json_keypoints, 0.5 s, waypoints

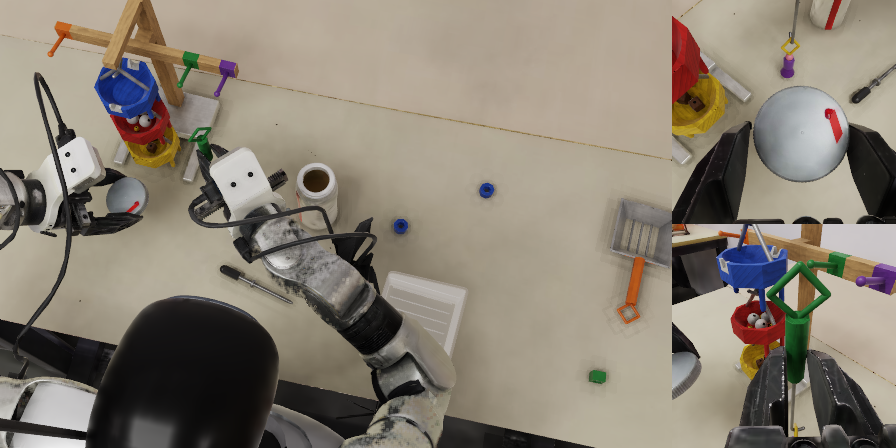R 323 115 169, 65 73 -19, 75 -66 0, 11. L 266 207 123, 45 -59 -67, -79 -62 2, 50. Camera -22 -115 992, 34 8 -94, 24 -97 0
{"right": {"points": [244.2, 27.2, 191.1, 310.8, 125.7, 168.7, 334.2, 104.8, 168.7]}, "left": {"points": [211.4, 277.7, 203.0, 238.3, 184.9, 123.7, 293.4, 228.2, 122.7]}}

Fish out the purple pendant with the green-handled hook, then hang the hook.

{"right": {"points": [244.8, 27.4, 175.6, 315.7, 122.0, 152.6, 330.6, 108.7, 152.7]}, "left": {"points": [211.4, 277.8, 203.1, 255.0, 198.0, 123.5, 276.8, 215.3, 123.0]}}
